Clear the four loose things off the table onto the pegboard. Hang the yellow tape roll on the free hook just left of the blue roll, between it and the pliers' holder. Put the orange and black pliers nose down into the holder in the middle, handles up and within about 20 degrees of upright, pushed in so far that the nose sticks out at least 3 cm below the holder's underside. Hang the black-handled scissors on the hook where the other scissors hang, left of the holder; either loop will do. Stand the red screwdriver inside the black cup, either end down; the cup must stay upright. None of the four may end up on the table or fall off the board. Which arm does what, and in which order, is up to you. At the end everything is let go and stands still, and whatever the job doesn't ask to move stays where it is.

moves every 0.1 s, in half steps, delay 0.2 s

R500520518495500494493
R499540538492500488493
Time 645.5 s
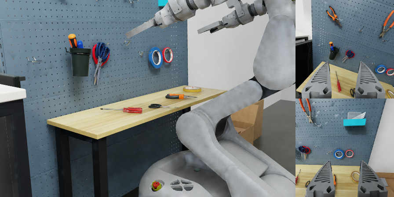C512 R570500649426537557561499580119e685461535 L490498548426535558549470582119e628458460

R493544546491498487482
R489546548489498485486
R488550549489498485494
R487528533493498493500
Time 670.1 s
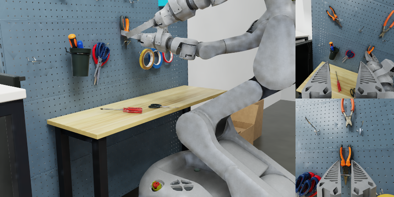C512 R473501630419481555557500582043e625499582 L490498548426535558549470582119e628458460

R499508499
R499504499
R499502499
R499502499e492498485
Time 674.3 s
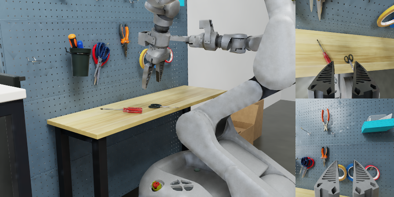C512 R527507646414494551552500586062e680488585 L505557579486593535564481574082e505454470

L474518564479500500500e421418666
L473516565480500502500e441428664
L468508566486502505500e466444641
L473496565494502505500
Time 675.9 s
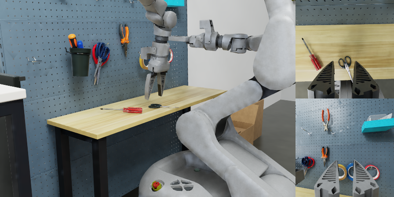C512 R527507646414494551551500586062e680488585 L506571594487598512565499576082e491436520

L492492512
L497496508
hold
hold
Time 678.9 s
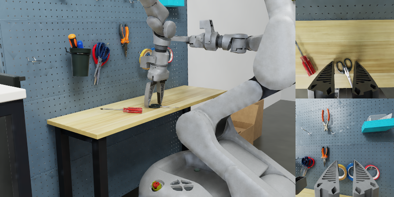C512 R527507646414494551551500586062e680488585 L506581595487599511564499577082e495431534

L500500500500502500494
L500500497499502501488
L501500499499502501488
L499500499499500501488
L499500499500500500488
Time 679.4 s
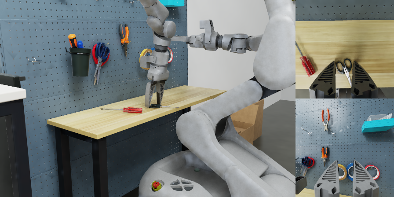C512 R527507646414494551551500586062e680488585 L506581595487599511564499576064e496431534

L500500500500500500488
L500500500500500500488
L500500500500500500494
L500500500500500500494
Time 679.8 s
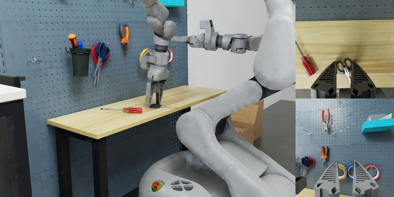C512 R527507646414494551551500586062e680488585 L505581595487598511564500576061e496431534

L500500500500500500494
L500500500500500500504
hold
hold
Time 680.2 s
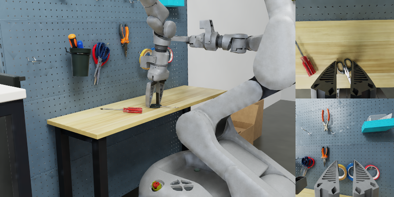C512 R527507646414494551551500586062e680488585 L505581595487598511564500576061e495430533

L503480497
L506458495503502500500
L503448497514506506500
L494450500526512511500
L493448493529516511500e478466439
L489442494530516513500e481466437
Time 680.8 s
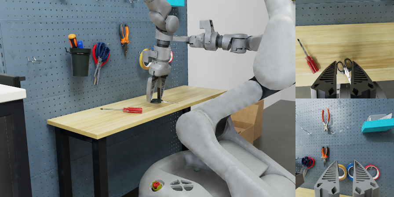C512 R527507646414494551551500586062e680488585 L507573594484596521570496572061e492426527

L480430502532516517500
L479430498527518518500
L473432494524518521500
L466430495523516525500
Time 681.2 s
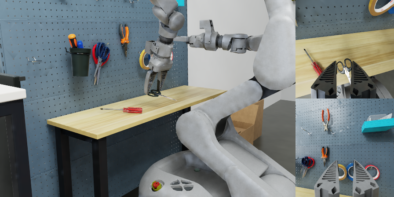C512 R527507646414494551551500586062e680488585 L504562591478588542580492559061e489421515

L461430492518512529500
L458432492517510531500
L458434492517508533500e500510449
L457438491515506535500e502520439
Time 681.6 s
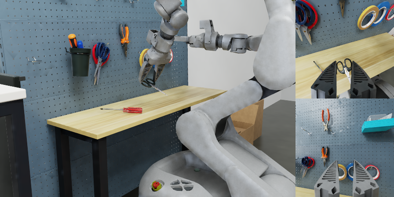C512 R527507646414494551551500586062e680488585 L497549589467576556587503549061e488419505

L461450481511506533500
L461454478508504533500
L460452485510504534500e517544409
L461456484512504535500e529560383
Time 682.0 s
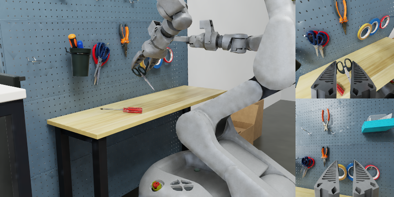C512 R527507646414494551551500586062e680488585 L488536588452559565587521545061e489423493

L458474462508498533500
L462478467507498532500
L465486467507496532500
L469490469510496532500
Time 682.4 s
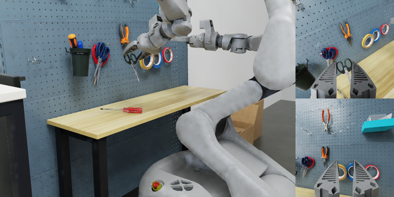C512 R527507646414494551551500586062e680488585 L479522589442536573580539545061e494433477

L478504463507498532500
L485512462507498532500
L490518468507498529500
L497520476510498526500
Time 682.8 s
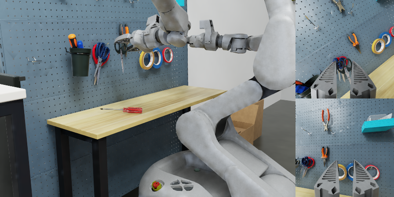C512 R527507646414494551551500586062e680488585 L470511589434511575567554551061e502445468

L502524482508496517500
L502518490508494512500
L504514496505496506500
L509516495
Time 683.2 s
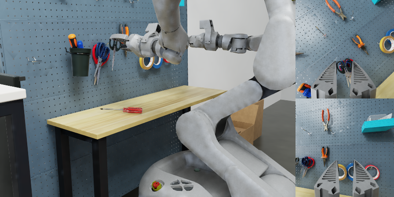C512 R527507646414494551551500586062e680488585 L466509587432492573555561557061e510457464

L506504497
hold
hold
hold
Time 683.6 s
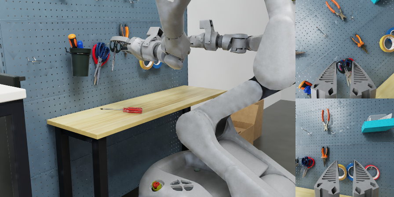C512 R527507646414494551551500586062e680488585 L468511586431492572554561558061e512461463

hold
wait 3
L485498511
L472498520
L462502524
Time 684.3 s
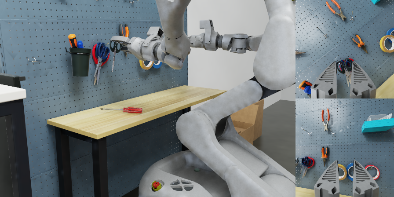C512 R527507646414494551551500586062e680488585 L467511587432492573554560558061e512461464

L466506522e516520497
L477506513e522520488
L497530503
L493526507
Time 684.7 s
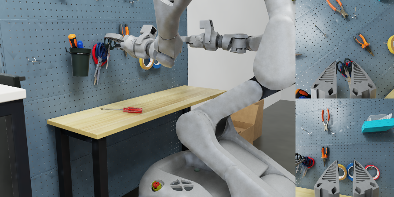C512 R527507646414494551551500586062e680488585 L461509591432490572554560559061e513463465

L487514509
L488506508e517516492
L490506507e523518490
L500528500
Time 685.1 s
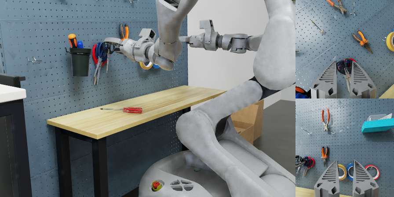C512 R527507646414494551551500586062e680488585 L458510593432490572554560559060e515466465

L499524501
L494514503
L494510503e516514494
L497506503499502499521e516512494
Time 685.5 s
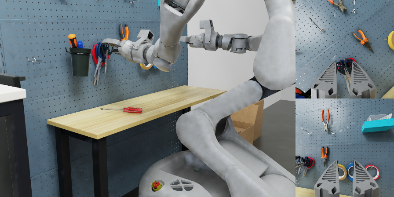C512 R527507646414494551551500586062e680488585 L458514593431492572554560559060e518469464

L504516499497502497521
L504512499499500499514
L500506500
L499504499
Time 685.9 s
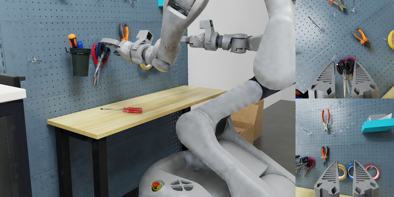C512 R527507646414494551551500586062e680488585 L457514594432492573555560558080e519470464

L499504499
L499504499
hold
hold
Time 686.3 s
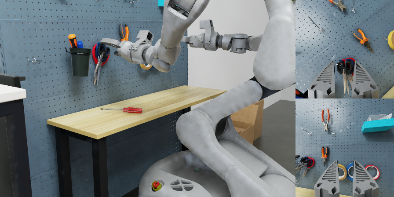C512 R527507646414494551551500586062e680488585 L457514594432492573555560558080e519469463

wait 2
L518504481496504496496
L536506462493506493500
L539514454493500480492
L536520451492494467495e515458448
L536524457493492463492e518460451
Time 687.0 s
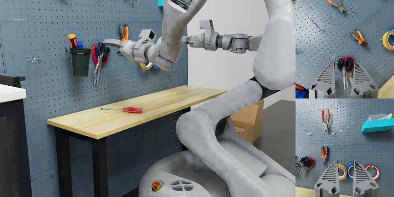C512 R527507646414494551551500586062e680488585 L462516588432499573559558556073e519464458

L547546460492492459495
L536546465494490460492
L526538469495490462495
L518542473495490462492e515482478
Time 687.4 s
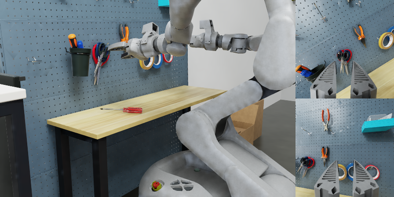C512 R527507646414494551551500586062e680488585 L467522580430521568569543558063e521457451

L514542477496488463495e522494477
L524564476498488459492
L515558484499488460494
L503552489499486463491e517520495
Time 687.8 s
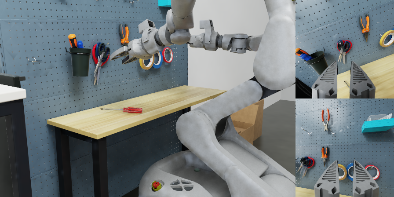C512 R527507646414494551551500586062e680488585 L469531574432541561573525564052e523454448

L499550493500484465495e520532498
L502558493501482462492
L492556497500480465495
L480548499500478467492
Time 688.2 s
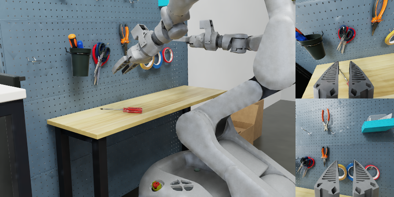C512 R527507646414494551551500586062e680488585 L470543571440560553569506572040e525457448

L480548502500478467495
L477544504497476470500
L477542504496474471500e500558548
L481538509493474474500e498562561
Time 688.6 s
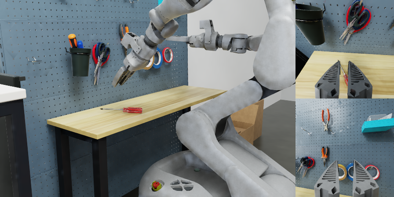C512 R527507646414494551551500586062e680488585 L467555569448574542556493583032e524465454

L482534510491472475500
L489516515495484486500
L488512514493484490500
L491522502489482485500
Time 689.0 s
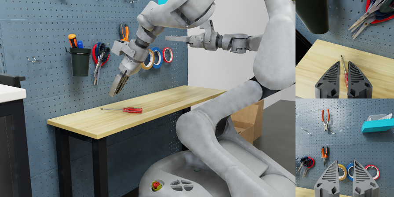C512 R527507646414494551551500586062e680488585 L464562569454584529540490591032e520470465

L444490486489480499500e340324588
L423474480489476502500e374346590
L418478472486470499500e393356602
L415476474486468499500e415374606
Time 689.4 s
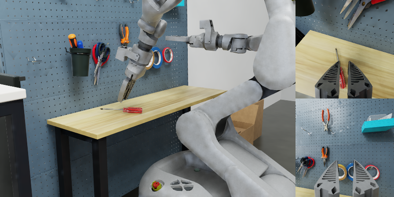C512 R527507646414494551551500586062e680488585 L473570573462590524538491592032e504457477

L416472484486470499500e437396597
L422466503490476501500e456420586
L436458531500486506500
L473482524499492499500
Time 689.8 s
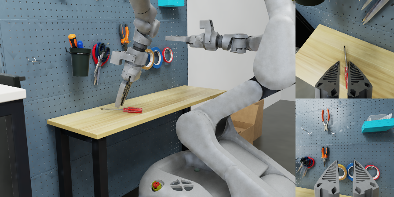C512 R527507646414494551551500586062e680488585 L465572567464593508522501598032e492443491

L491504505493490493500
L491504505492490494500e491474556
L492496510496494498500e494480538
L488486519
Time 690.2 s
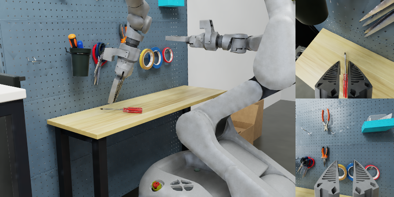C512 R527507646414494551551500586062e680488585 L463572567467595501516505599032e490437500

L495494510
L497496503
L497496503
hold
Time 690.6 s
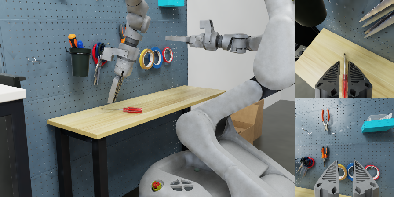C512 R527507646414494551551500586062e680488585 L461571570466594501515504599032e489435503

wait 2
L497516503
L494528505
L496526501
L499524499e500492527
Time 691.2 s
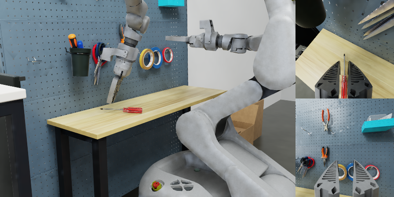C512 R527507646414494551551500586062e680488585 L460572571466594502514504599032e489436505

L501524499e498488531
L487508512
L490504509
L497510497
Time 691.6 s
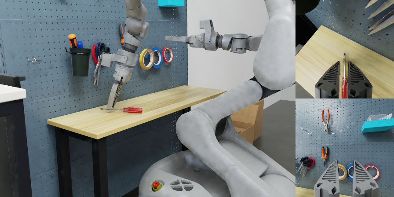C512 R527507646414494551551500586062e680488585 L459577571466594501515504599032e490436509

L500514497e500490521
L502516496e500488527
L490502509
L490504507
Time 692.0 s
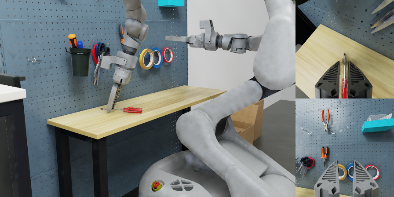C512 R527507646414494551551500586062e680488585 L460579570467594501515504599032e490435512

L496508498500502500494
L502506496499502499494e501496510
L506506495497502500488e501494510
L500498503500502500488
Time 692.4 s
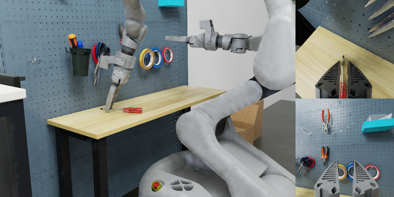C512 R527507646414494551551500586062e680488585 L458580570467594501515504599026e490434514

L499500501500502500489
L501502499500500500492
L501502499500500500493
L500500500500500500495
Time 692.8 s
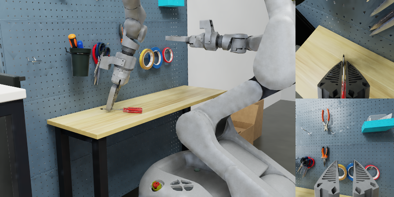C512 R527507646414494551551500586062e680488585 L458580571467594502515504599006e490434514

L501500499500500500495
hold
hold
L500500500500500500504
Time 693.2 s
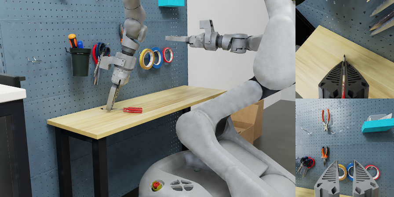C512 R527507646414494551551500586062e680488585 L458580571467594502515504599005e490433514

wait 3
L507480499
L514460498501502501500
L513450496511506512500
L509450492520510519500e493474444
L515450487524512521500e496480436
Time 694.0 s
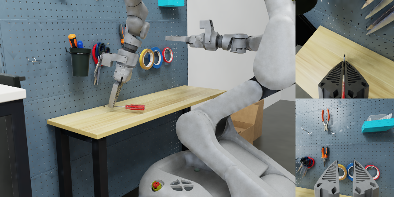C512 R527507646414494551551500586062e680488585 L461574570464593505518502598005e489431509

L510438499527514524500
L511438498527516524500
L512440495524516524500
L509436495523516525500
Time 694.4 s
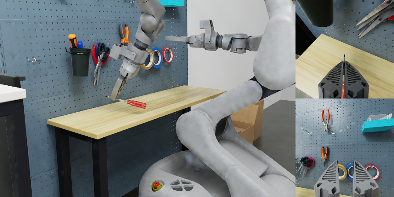C512 R527507646414494551551500586062e680488585 L464565568451583525530489595005e489429497

L507434496521516527500
L505434493518516526500
L503432494517516528500
L500428497514514530500
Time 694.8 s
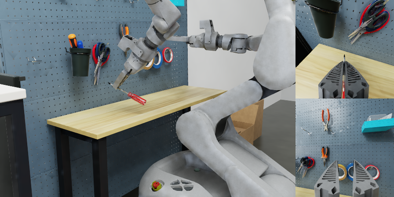C512 R527507646414494551551500586062e680488585 L467552567441568544546483587005e491432486

L500428497513512532500
L499430499511512533500e519522458
L496432496507510534500e524524449
L494440487502504536500
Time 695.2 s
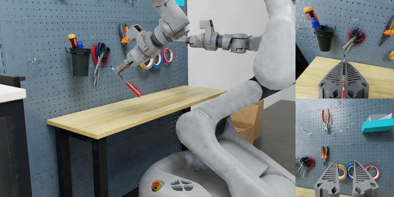C512 R527507646414494551551500586062e680488585 L467535569433547558559486579005e494435478

L495440488502504536500
L503454473497502535500e566540408
L509466468494498535500e571544417
L511458476495498539500e589566420
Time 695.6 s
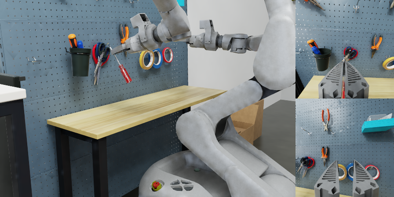C512 R527507646414494551551500586062e680488585 L463517573426525563564496577005e501441467

L508440479498496548500e603578417
L498428477499492555500e606588426
L487424468500488559500e607594433
L478426461500482559500e606600447
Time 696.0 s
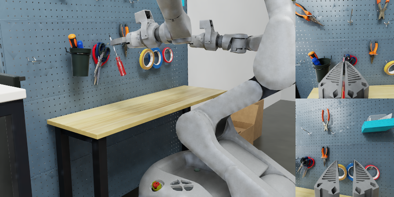C512 R527507646414494551551500586062e680488585 L464507577424509565565505576005e510450459

L474440459500480557500e597598464
L473462467502478544500e580594490
L476474489506482530500
L464442508512478519500
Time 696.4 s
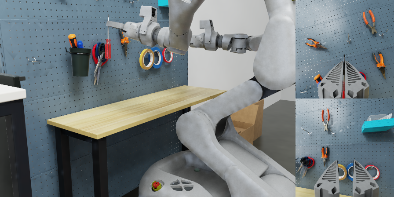C512 R527507646414494551551500586062e680488585 L459490573421477557552524582005e523465455

L446414511514468509500e545576541
L453428510513470502500e546572545
L466454510511476501500
L480476505506488500500
